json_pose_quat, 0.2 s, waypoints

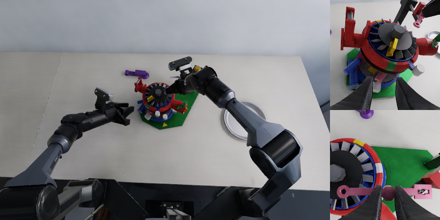R 396 -14 210, 42 26 -87, 44 -90 -5, 15. L 299 183 196, 57 -62 -54, -55 -78 30, 26. Camera -17 24 871, 42 2 -91, 5 -100 0
{"right": {"position": [0.396, -0.014, 0.210], "rotation": [0.082, -0.944, -0.210, -0.240], "gripper": 0.015}, "left": {"position": [0.299, 0.183, 0.196], "rotation": [0.270, 0.853, -0.198, 0.399], "gripper": 0.026}}

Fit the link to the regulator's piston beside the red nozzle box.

{"right": {"position": [0.397, -0.013, 0.208], "rotation": [0.082, -0.943, -0.211, -0.244], "gripper": 0.000}, "left": {"rotation": [0.270, 0.853, -0.199, 0.400]}}
